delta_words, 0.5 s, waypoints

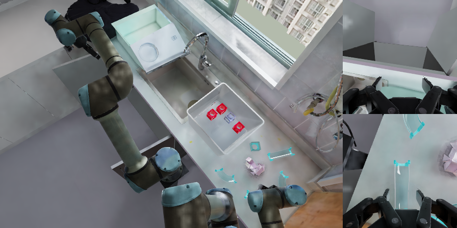R 453 1159 68, 0 100 0, 52 0 86, 64. L -450 1030 874, 37 93 6, -63 20 75, 88. Camera 1928, 0 91 42, 100 0 0

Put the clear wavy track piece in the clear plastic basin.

R down 35 close 1 L right 0 tipaway 0
